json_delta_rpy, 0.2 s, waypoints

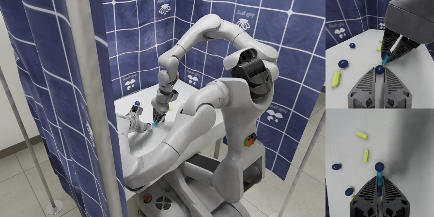R 418 63 32, 29 0 -96, -96 1 -29, 16. L 422 126 27, 31 -72 -62, -92 -39 0, 32. Camera -465 763 889, 63 -53 -56, -65 -76 0

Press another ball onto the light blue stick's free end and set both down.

{"right": {"position": {"x": 2.0, "y": 7.9, "z": 2.1}, "rotation": {"roll": 0.2, "pitch": -0.3, "yaw": 0.0}, "grip": 0.01}, "left": {"position": {"x": -1.0, "y": -0.2, "z": 0.2}, "rotation": {"roll": 0.0, "pitch": 0.0, "yaw": 0.1}, "grip": 0.18}}
